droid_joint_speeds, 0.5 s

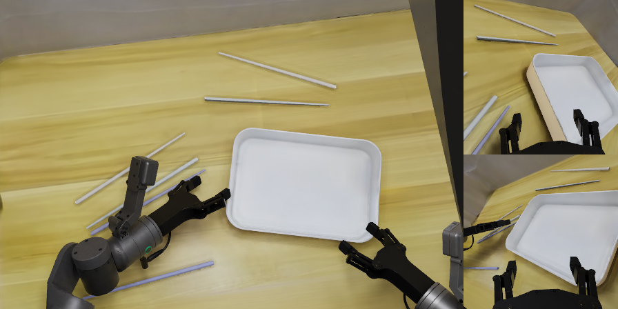R joints -67 43 9 -112 58 -10 30, 227 -241 115, 75 57 -33, 35 -77 -53, 72. L joints 12 23 24 -101 -43 29 -17, 357 2 59, 49 -76 -42, -50 -64 59, 72. Camera 150 -11 1100, 25 -3 -97, -13 -99 0

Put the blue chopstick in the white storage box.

[0.31, 0.01, -0.31, 0.02, -0.35, 0.08, -0.03, 0.00, -0.14, 0.11, -0.01, 0.09, 0.04, 0.06, -0.07, 0.00]
